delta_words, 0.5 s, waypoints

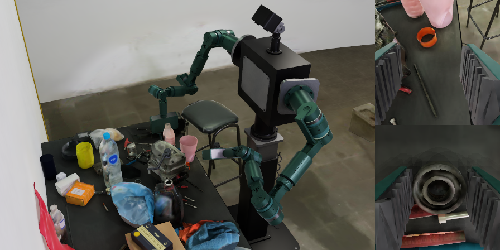R -130 1359 1838, 0 100 4, 94 -1 34, 34. L 106 1186 1478, -37 63 68, 93 20 32, 40. Camera 1391, 0 56 83, 100 0 0

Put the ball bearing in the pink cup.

R right 81 up 119 near 40 tipaway 1 tipleft 1 close 6 L right 0 open 1
